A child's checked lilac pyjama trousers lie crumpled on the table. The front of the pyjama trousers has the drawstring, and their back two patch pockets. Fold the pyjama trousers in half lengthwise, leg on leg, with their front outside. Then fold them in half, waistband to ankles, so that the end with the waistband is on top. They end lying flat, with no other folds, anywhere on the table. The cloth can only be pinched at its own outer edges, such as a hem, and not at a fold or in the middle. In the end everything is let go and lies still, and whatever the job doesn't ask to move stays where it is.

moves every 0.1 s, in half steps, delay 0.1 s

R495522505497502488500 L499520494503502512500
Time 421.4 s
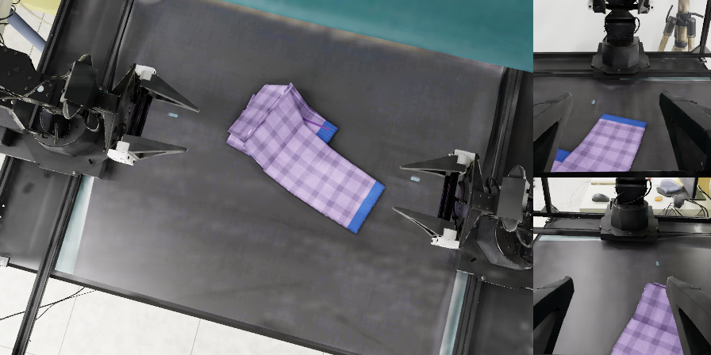C580 R548693281403507522522497598061 L467687302597500475475498403061

R490542512494504475500 L499538486505504521500
R490568519495504458500 L493560477508508537500
R491578525498506447500 L488572472508510545500
R497578523508500443495 L479572472507510550495
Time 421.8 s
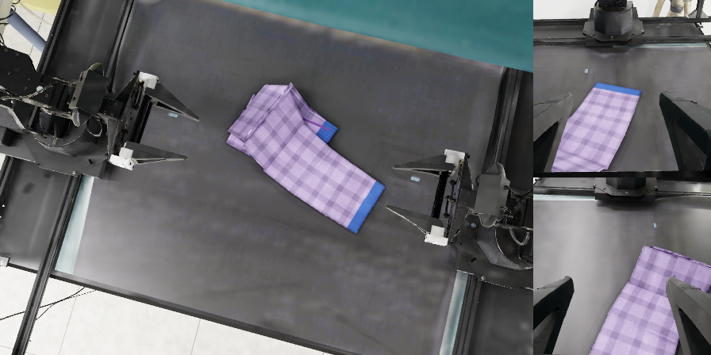C580 R547704283407527524523495597061 L466696300595517472472498404061

R503574522514496442495 L476566475507508548495
R508570517514488442495 L469560480509506547495
R511564512512484442500 L465554483510506545500
R513560503504480446500 L459550489512506543500
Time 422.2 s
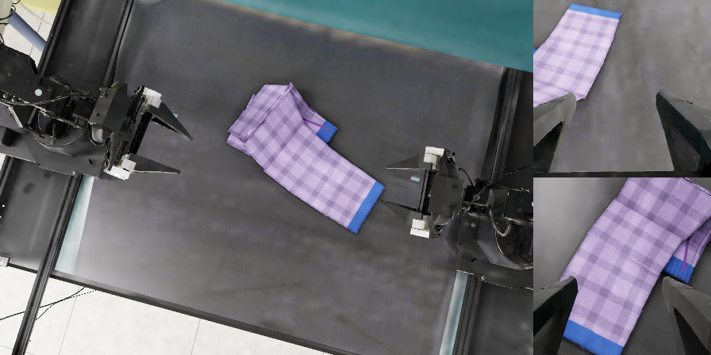C580 R549720286423559523513478597055 L460710296583546469469494405056

R516556498502476446500 L457546493512504543500
R517550492501470451500 L454538498512500543500
R516542488500464453500 L453532500511498541500
R515536484496458456494 L454524504512498536494
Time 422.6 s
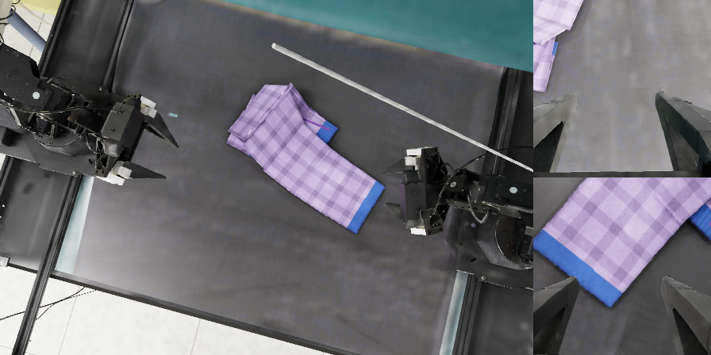C580 R553732286445583513486475596055 L452719295567569473468493405055

R513530483493456461494 L457518508514498534494
R506522482491452467494 L459510509513496530494
R502518481488450472500 L461504509514494528500
R494514483485448479500 L465498510513494524500
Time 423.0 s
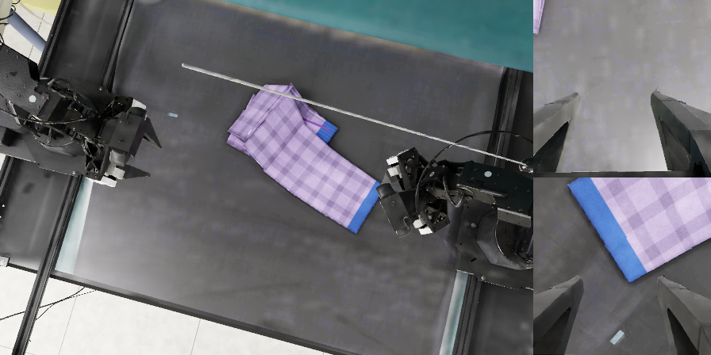C580 R557739283467594497452486586048 L443724296551584480471495404048

R488510484482446485500 L471490507513494520500
R481506488484450493500 L480486504509494512495
R476502493485456499500 L488482501506494507495
R475496497489468505495 L497482497503496503500
